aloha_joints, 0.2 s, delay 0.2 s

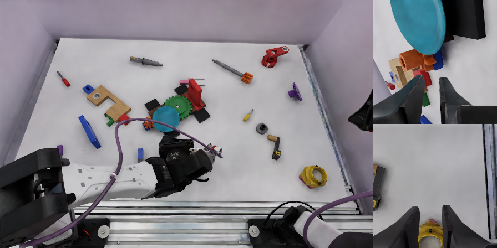R joints -41 69 74 -55 -25 -28, 258 -451 248, 71 -5 -70, -7 -100 1, 18. L joints -68 101 50 -5 -50 31, 263 42 75, 85 -4 -53, -53 -16 -83, 14. Camera -2 3 704, 46 -3 -89, 0 -100 3
[-1.185, 1.769, 0.881, -0.090, -0.875, 0.543, 0.16, -0.716, 1.206, 1.284, -0.964, -0.444, -0.485, 0.21]

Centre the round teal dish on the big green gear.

[-1.159, 1.830, 0.872, -0.005, -0.885, 0.598, 0.15, -0.716, 1.206, 1.284, -0.964, -0.444, -0.485, 0.22]
